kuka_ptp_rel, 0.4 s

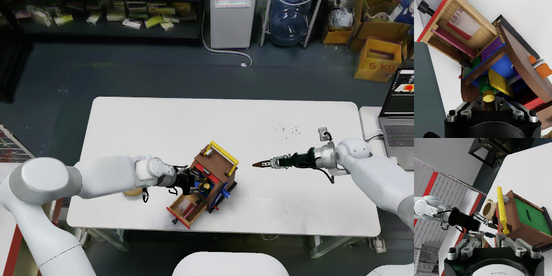R joints 47 37 -110 78 114 -31 -59, 500 -141 284, 3 92 -40, 44 -37 -82, 24. L joints 132 58 -62 -97 105 3 -17, 474 24 139, 13 -62 -78, 99 8 11, 21. Camera 48 -13 1338, 46 3 -89, 3 -100 -2

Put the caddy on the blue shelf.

R: GRIP(25.2)
L: PTP_REL {A1 0.05, A2 -0.01, A3 -0.09, A4 0.04, A5 -0.06, A6 -0.01, A7 -0.10}
L: GRIP(36.4)
